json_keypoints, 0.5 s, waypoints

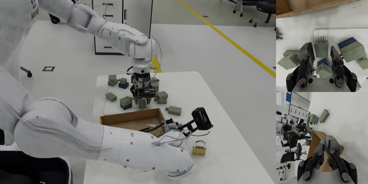R 542 -86 73, 27 88 -40, 38 -48 -79, 0. L 451 125 32, -1 -16 -99, -100 4 1, 49. Camera 344 -656 612, 10 83 -55, 99 -12 0
{"right": {"points": [509.1, -191.1, 120.2, 538.2, -81.2, 80.6, 545.8, -90.7, 64.8]}, "left": {"points": [452.6, 144.4, 150.6, 416.8, 126.7, 32.3, 485.8, 124.0, 32.0]}}

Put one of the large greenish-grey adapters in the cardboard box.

{"right": {"points": [505.0, -192.5, 112.7, 533.5, -82.9, 71.8, 540.9, -92.5, 56.0]}, "left": {"points": [454.3, 145.4, 146.2, 433.1, 128.6, 27.5, 474.1, 127.3, 27.5]}}
